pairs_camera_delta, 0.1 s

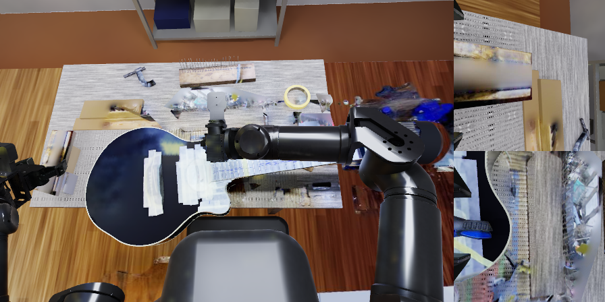R -17 -21 821, 3 1 100, 100 -3 -3, 63. L -585 29 876, 8 -46 89, 100 6 -6, 107. Camera 901, -4 -31 -95

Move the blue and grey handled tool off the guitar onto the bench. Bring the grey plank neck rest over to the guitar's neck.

R: position x=+1 y=+3 z=+12 rotation rx=+0.2 ry=+0.4 rz=+0.0 grip=-1 | L: position x=+2 y=+6 z=+18 rotation rx=-0.2 ry=+0.2 rz=-0.3
